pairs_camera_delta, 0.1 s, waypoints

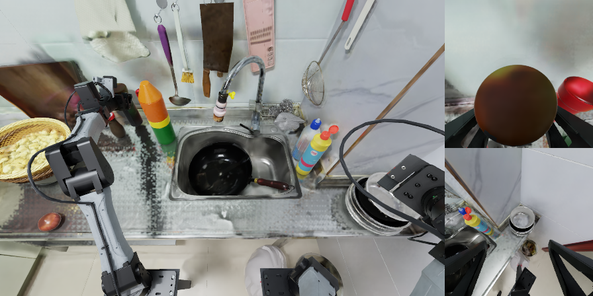R 368 79 322, 61 -1 79, 62 63 -47, 97. L -441 -228 808, 5 -55 83, 100 4 -3, 69. Camera 695, -2 -60 -80

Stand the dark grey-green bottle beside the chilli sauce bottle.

R: position x=+1 y=+0 z=+0 rotation rx=+0.0 ry=-0.1 rz=-0.3 grip=+1 | L: position x=+0 y=-6 z=-8 rotation rx=+7.6 ry=-1.4 rz=+1.7 grip=-23
